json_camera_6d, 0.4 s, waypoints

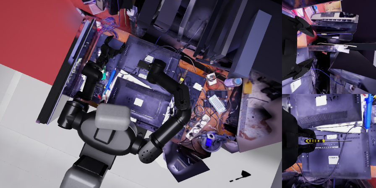R 98 -147 1343, 0 4 100, 42 -91 4, 20. L -157 -412 1270, 50 -80 33, 86 52 -3, 92. Camera 1462, 0 -4 -100
{"right": {"position": [0.098, -0.147, 1.343], "rotation": [-0.908, -0.419, 0.015, 0.419, -0.907, 0.039], "gripper": 0.020}, "left": {"position": [-0.157, -0.412, 1.270], "rotation": [0.147, -0.295, -0.944, 0.856, 0.517, -0.028], "gripper": 0.092}}

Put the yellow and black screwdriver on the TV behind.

{"right": {"position": [0.136, -0.231, 1.360], "rotation": [-0.856, -0.517, 0.019, 0.517, -0.855, 0.041], "gripper": 0.000}, "left": {"position": [-0.157, -0.412, 1.270], "rotation": [0.147, -0.295, -0.944, 0.856, 0.517, -0.028], "gripper": 0.092}}
